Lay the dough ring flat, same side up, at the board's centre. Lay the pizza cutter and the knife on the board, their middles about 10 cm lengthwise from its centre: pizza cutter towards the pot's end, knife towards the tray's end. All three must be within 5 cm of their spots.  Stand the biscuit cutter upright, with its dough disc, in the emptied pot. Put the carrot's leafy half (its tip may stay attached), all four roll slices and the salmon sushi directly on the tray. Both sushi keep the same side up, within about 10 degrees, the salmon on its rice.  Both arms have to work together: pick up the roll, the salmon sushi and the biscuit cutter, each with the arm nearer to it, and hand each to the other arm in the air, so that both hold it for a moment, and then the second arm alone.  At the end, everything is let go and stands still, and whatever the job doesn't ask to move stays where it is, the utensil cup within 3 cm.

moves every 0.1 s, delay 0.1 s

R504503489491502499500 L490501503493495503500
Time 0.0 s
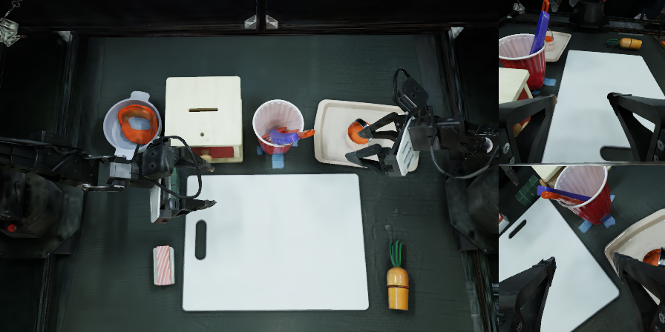C571 R546712332420557520549541577060 L483719313592540503494505600060

R507506477482503499500 L481503505486491507500
R512508464474504497500 L472501509479485509500
R514508456469505495500 L466501514476480510500
R516508452469505490500 L465501519475476509495
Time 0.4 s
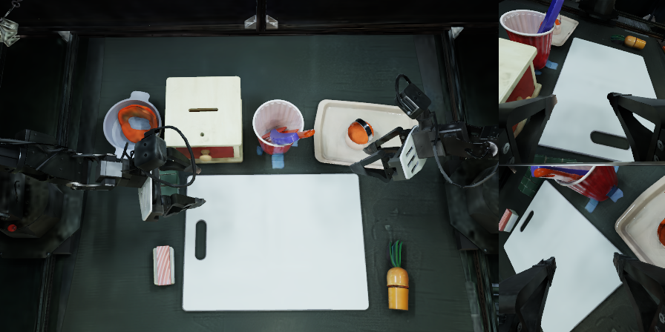C571 R549715324423564510555557561060 L476720314587548506481523595060

R516507452471506487500 L465501520474475509495
R516506452475506484500 L467501521474473508493
R514502453478505482500 L468501523476472507500
R513501453482505479500 L470501523477471507495
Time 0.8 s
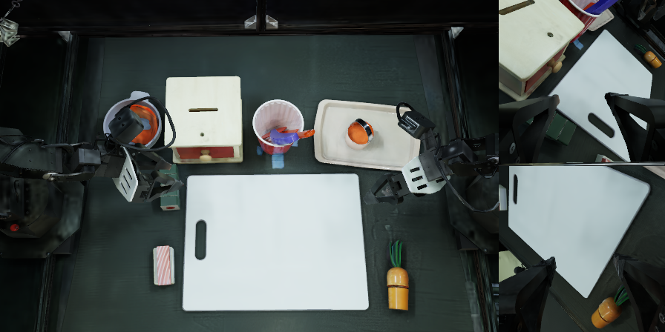C571 R557720307438578490573562530060 L464721321579560514451548572053

R513502453485506476500 L471501523478470507500
R514504453492507474500 L473501524480470507495
R514505454497507473500 L475499525481471507500
R514508455505508474500 L479497525482470507495
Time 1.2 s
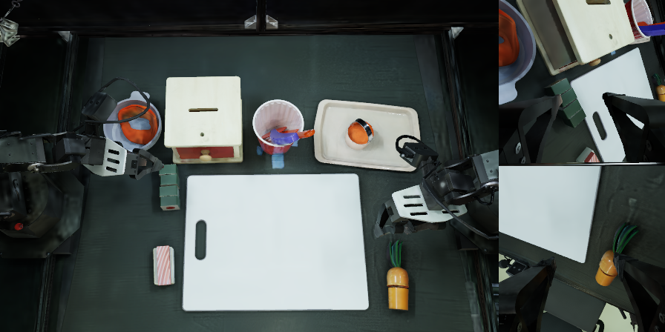C571 R563723291465592482592538511060 L452723328567571522426559533047

R513510457510509476500 L481495525481468506500
R511513461516509480500 L483496524482469508500
R509516467519510483500 L484496526483469508500
R505516480518510488500 L485498525483469510500
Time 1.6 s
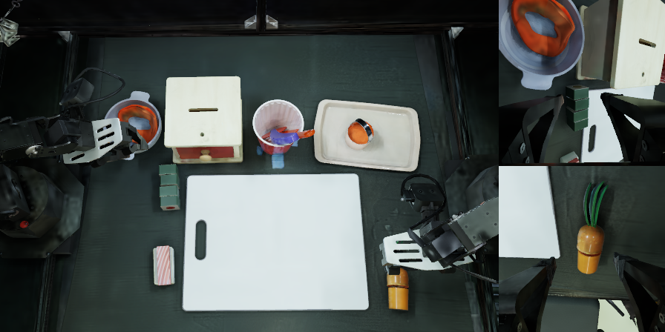C571 R569728277493600498600507499060 L444723335550583525417554488043

R502513490515509493500 L487499524482469511500
R498505496508505497500 L489501524482470512500
R497499496503501500500 L490502525482470512500
R496496497 L492504525482471513500
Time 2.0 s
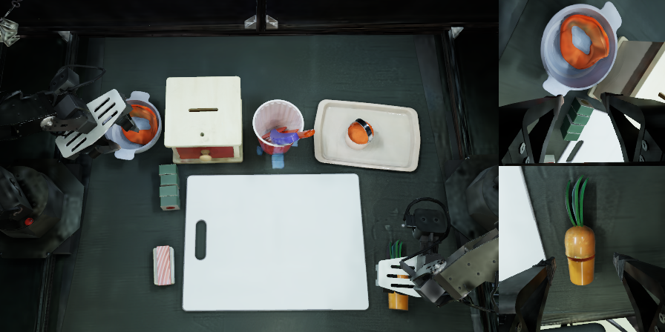C571 R571734273503599514599498490060 L438725342529594520423535446043

R497496497 L495505524483471514500
R497495497 L499506522484475514500
R498495497 L502507520485478514500
R499496498 L504506517488482512500
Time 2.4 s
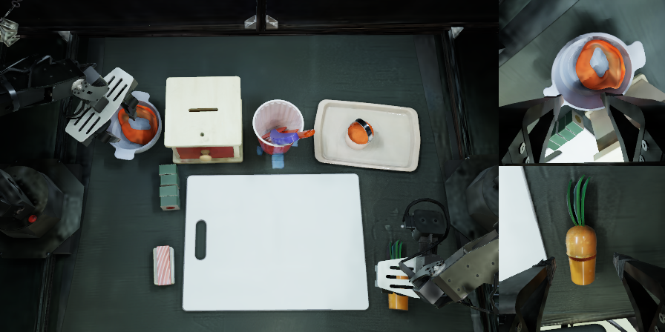C571 R571734273503599515599498490060 L436729348508600504442507419043

R499497498 L505505514490485511500
R499498499 L504501510494491506500
R498498499 L502498508498495502500
R499498500 L501496507
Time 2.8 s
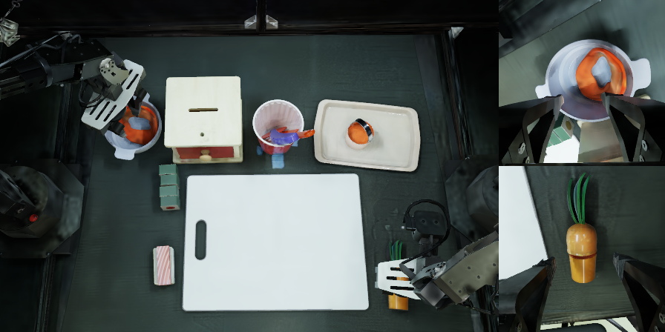C571 R570733273503599515600499490060 L436732351496600492454491411043

L501496506
L501496506
L501496506
L501497504
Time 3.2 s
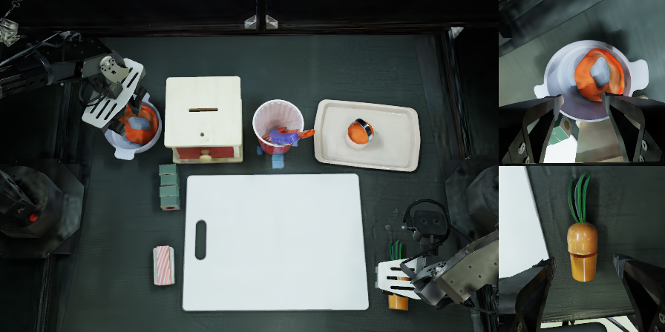C571 R570733273502599514600499490060 L436732351497600492456491411043

L500498502
hold
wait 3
R500513502 L499511498
R500526503 L497522497
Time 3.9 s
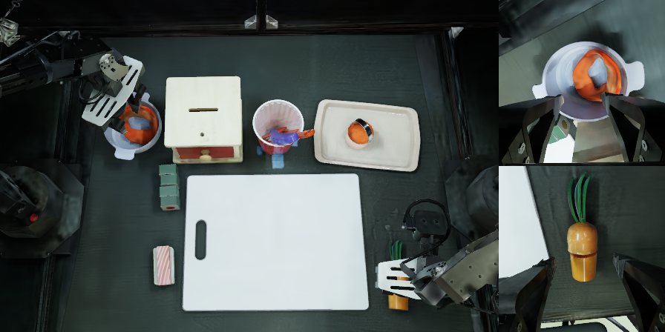C571 R570733272502599514600500490060 L437731352497600493457492410043

R501532505 L496531495
R503532506 L495533494
R504527507 L495530493
R504523507 L496526494
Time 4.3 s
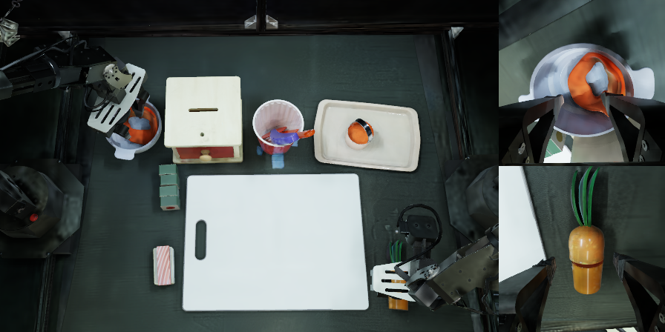C571 R569741272500599513600501492060 L437740353498600494457493410043

R503515507 L496522493
R503509506 L496519493
R504507506502501498494 L496512493
R504506506502501498494 L496507493
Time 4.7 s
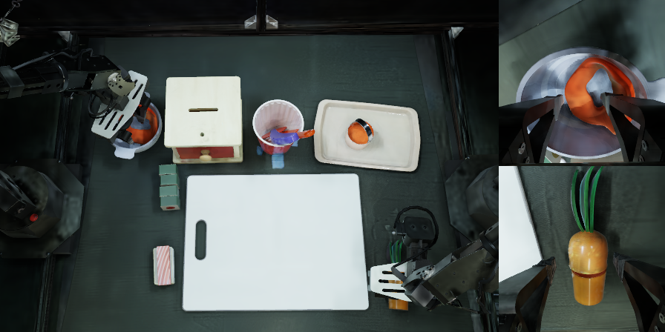C571 R569744272500599513600501491059 L436746352498600494457493410043

R504506506501501498492 L496505493
R504506506501501498495 L496504493
R503505505501501498475 L497504493
R502503503501500499477 L496505493
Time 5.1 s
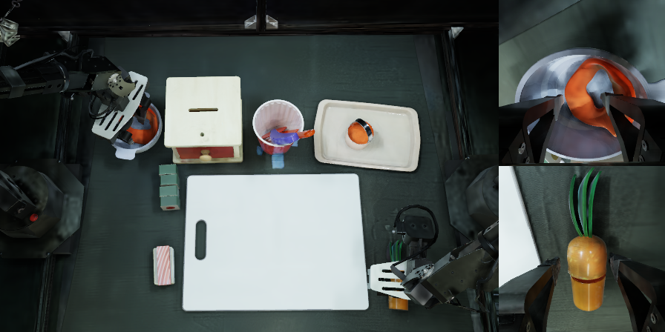C571 R570745273501599514600500491046 L436746352498600494457493410043

R501501501500500500487 L498503495
R502502501500500499489 L499502497
R501501501500500499489 L500501498
R501501501501500499489
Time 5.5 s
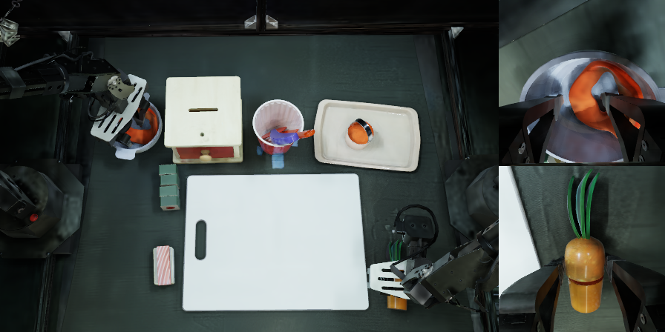C571 R570745273502599514600500490040 L435747351497600493457492410043

L500501499500500500474
R502502502 L500501499500500500474
R501501501 L500500500500500500486
R501501501 L500500500500500500487
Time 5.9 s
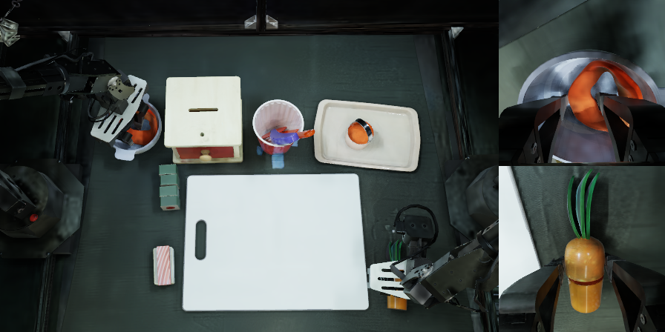C571 R570745273502599514600500490040 L435747351497600493457492410031

R501501501 L499500500500500500487
L500500500500500500487
hold
R501501501
hold
R502501501
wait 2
R501486505500496500490 L500485499
R501471509500493500490 L500470500
R501459527500485500490 L502456502501502499490
R500453542499478501490 L505448505502503498490
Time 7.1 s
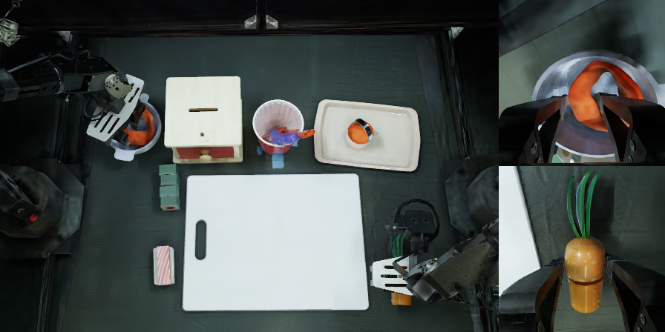C571 R571740276502599515600498498040 L434743349495599491457490410031

R500457553499476501490 L512438500502510498490
R502463558500476501490 L517432494502515498490
R502470557500477501490 L530434482502518498490
R502474555500478501490 L539441474502519498490
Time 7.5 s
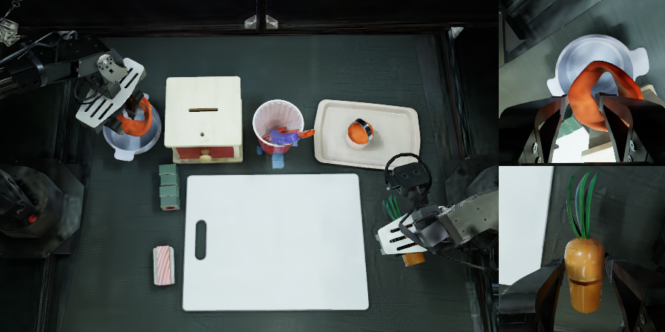C571 R570726294498599514595498530040 L438723347494599491446490416031

R502478553500480501490 L549455465502520498490
R501480550500481502490 L554466460501519497490
R501483549500482502490 L557479457501518498490
R500485548499482502490 L559488456501518498490
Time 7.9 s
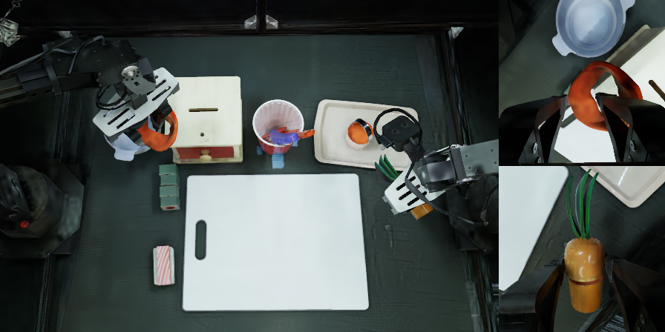C571 R571719314494599512583498555040 L454710334493599493427490432031

R499487549500482502490 L559498455501518498490
R497487550500482503490 L559503455501518497490
R495490551500482503490 L558509456501518497490
R494494553500482503490 L559513457500518497490
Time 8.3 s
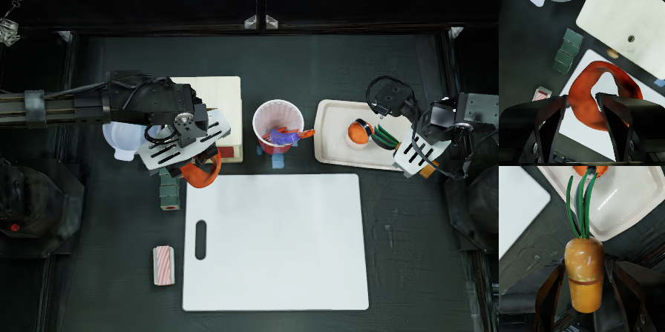C571 R573717331493599509566498575040 L473712318490599495413489451031

R494502555500481503490 L557519458500518497490
R494509557500480503490 L556523459500518496490
R493525553500478503490 L553529462500518496490
R493537549501477504490 L550534464500518496490
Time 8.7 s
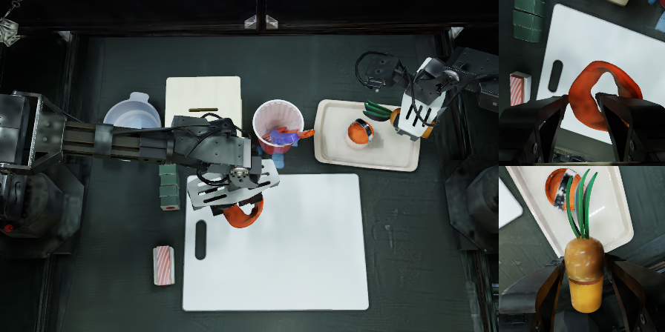C571 R573721349491599505543499590040 L491723303489599497405488472031

R493544535501478504490 L540537473500517496490
R494545522501480503490 L532537480500515496490
R495537510501487502490 L522527490500510496490
R496528504500493502490 L516519497500505496490
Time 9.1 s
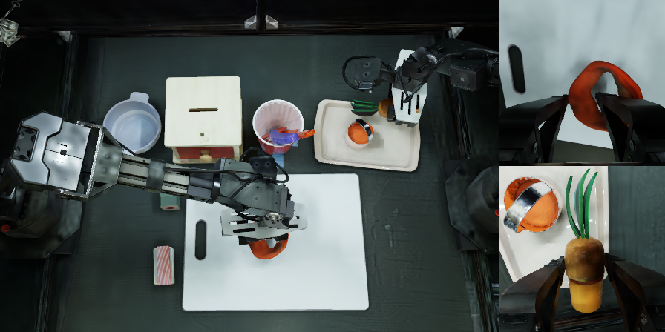C571 R572736360488599502516500599040 L502740293488599499401488492031

R497520502 L512510500500502495490
R498517502 L511506501500501495490
R498509501 L508499501500501496490
R498503501 L505496502
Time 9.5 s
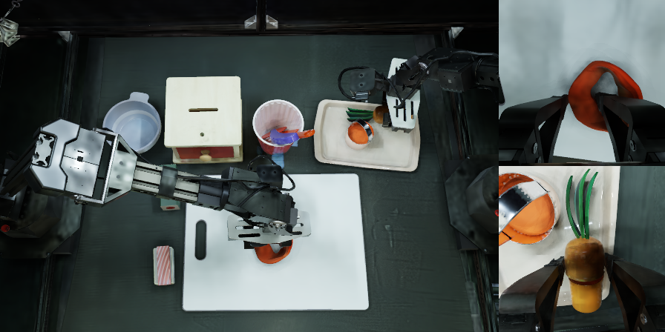C571 R571744360487599501512501599040 L504746293490599499401490495031

R498499501 L505495501
R498499501 L504495502
R498499501501501501514 L505495501500500498514
R498499502 L505495501
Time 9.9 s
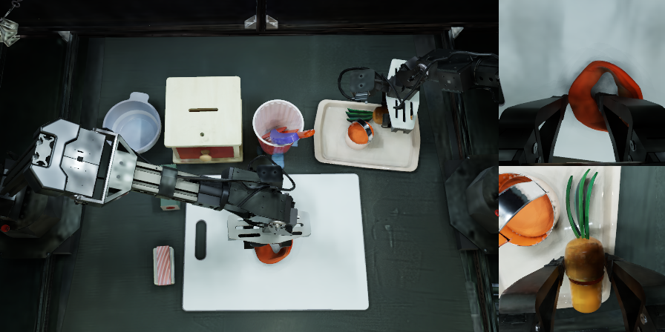C571 R571745360487599501512501599041 L504747293490599499401490495032

R499499501501500500510 L505494501500500497509
R500500500 L500500500500500500500
L500500500
hold
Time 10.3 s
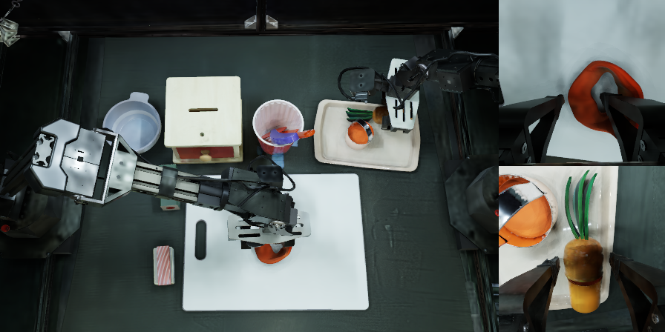C571 R571745361486599502512500599052 L504747293490599499401490495042

L500498500
L500497500
L500498500
R501486500 L500484500
R502471500 L500471500
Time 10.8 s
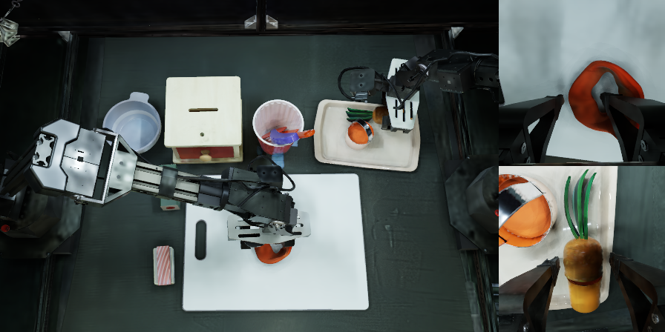C571 R571744361487599502512500599052 L504747293489599499401489495042

R500469500502506508500 L503465500496506493500
R497474502506512515500 L507462501492511485500
R498480500508519521500 L507461504490516477500
R498483497510521525500 L506465511489518473500
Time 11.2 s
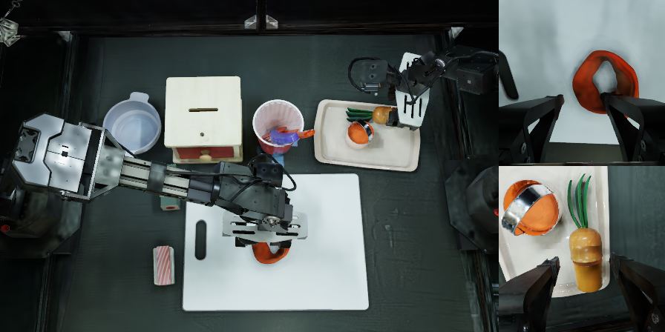C571 R572736360477597506521499598052 L503740291495600494400495507042

R498484493511522527500 L506466516492518469500
R498484491513523528500 L505467519495517468500
R498486485513523529500 L504468520500516467500
R497486481513521530500 L504469521504514466500
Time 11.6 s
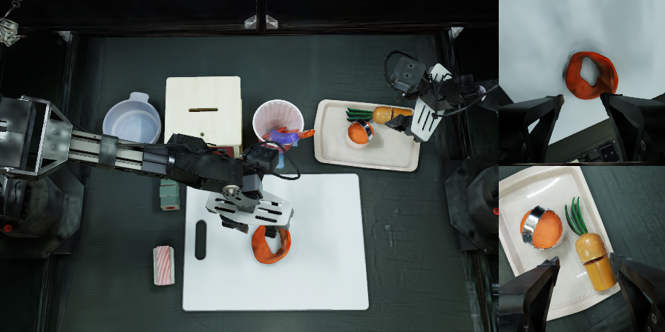C571 R571730356451582529548498588052 L504732295526595484410530531042

R495487475511517528500 L505471523509512466500
R496489473508515526500 L504473525513512467500
R495492472503510519500 L504474526518510469500
R495494473500507512500 L503476527521508471500
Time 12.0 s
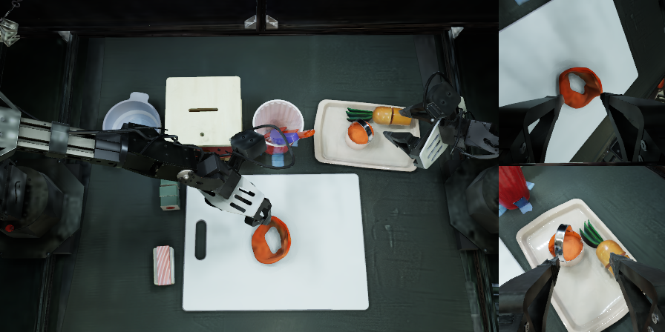C571 R569724347434556549563507577052 L504725301557581487435554553042

R495501478498508501493 L504475527524507473500
R494506482499510492493 L504477527526505475500
R492506492501512488490 L504479522525505479500
R493502498502508492494 L503484516521502487500
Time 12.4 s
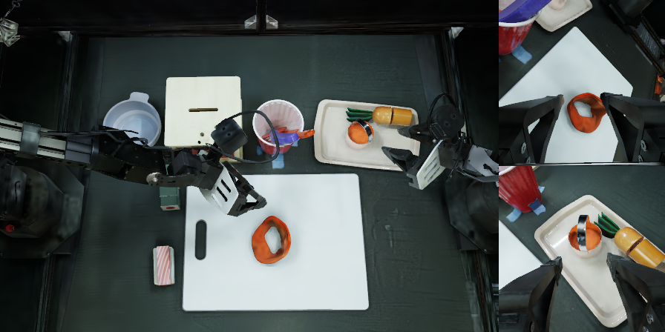C571 R568725339438556555570510570045 L504719310577563502457550575042

R493501502502509492500 L503483516523501487500
R493500502501506494500 L503484519527499488500
R493499500501502497500 L503482523532499488500
R494498499 L505484523534497491500
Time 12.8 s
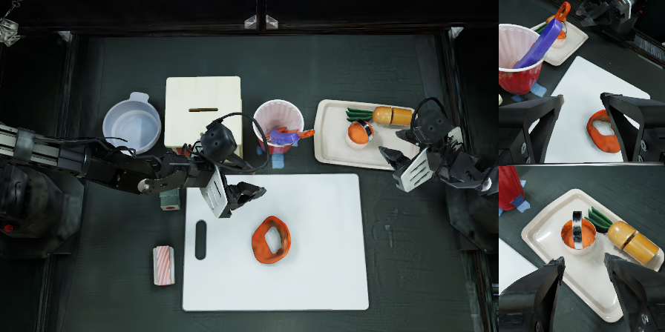C571 R567726340449560561578502563041 L505715316585549518466527590042

R495498499 L505488523535496493500
R495497499 L506491521535494496500
R494497499 L508492521535493498500
R495498499 L509493517531493500500
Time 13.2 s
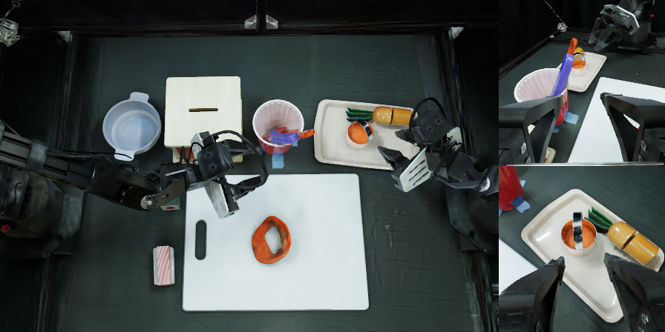C571 R566726340449560562578502562041 L506712324586533539463487592042

R497499499 L512490516528492499500
R498499499 L513489511523493499500
L512491509519494499500
L509491504510496498500
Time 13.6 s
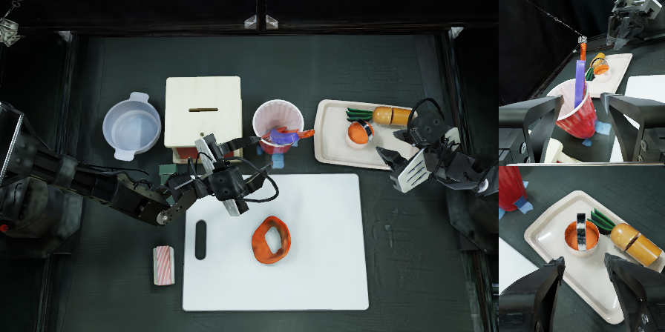C571 R566726339449560561578502563041 L508713329582520554459456579042

L506492502504498498500
L505491500
L505491500
L505492500
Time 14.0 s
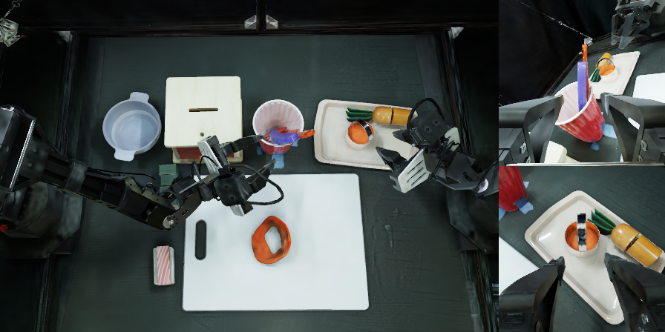C571 R565726339449560561578502563041 L509713330580518557457450576042

L505492500
L503493500
L502496500
L501497500
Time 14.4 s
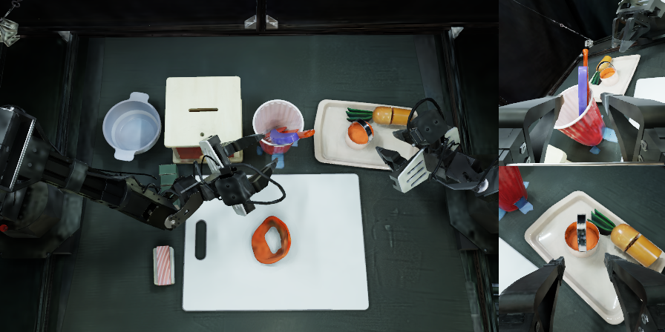C571 R565726339449560561578501563041 L510711330580516557456451575042

L501498501
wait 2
R494507507500502500500 L508502505
R488514513500503500500 L518504512
R488516517500503500500 L520507517
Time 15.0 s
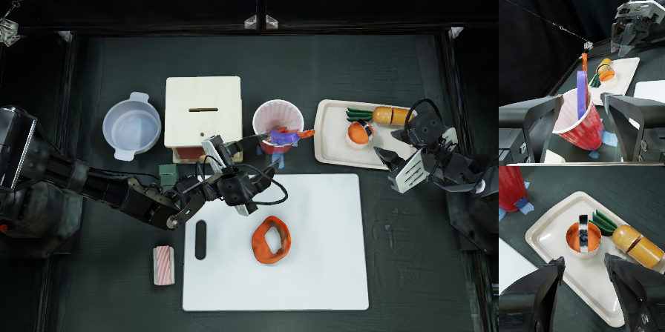C571 R564727340449560562578501563041 L512711330581515556457451576042

R489514517 L517507520
R491511513 L514505514
R493509511 L512504511
R497504507 L506503508499499500493
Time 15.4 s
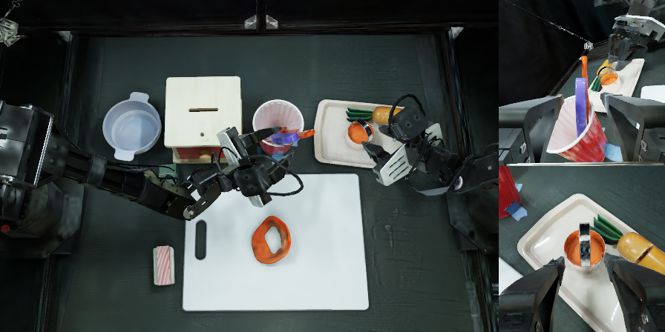C571 R560732345450560563578501562041 L518712334581515556457450575042

R500501504 L502502506499499500493
R501500502499501500489 L500502505499499500490
R501500502499502501489 L500501505500499500493
R501500502499502501486 L500501505500499500488
